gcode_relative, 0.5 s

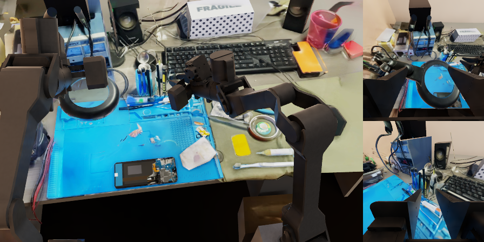R 474 -31 110, 68 64 -36, 65 -75 -11, 30. L 343 221 302, 75 -1 -66, 1 -100 2, 86. Camera -223 53 859, 59 -8 -80, -14 -99 0

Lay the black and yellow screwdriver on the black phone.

T1 G91 G1 X13.1 Y9.2 Z-5.8 A-0.2 B-0.5 C0.0 S30.0
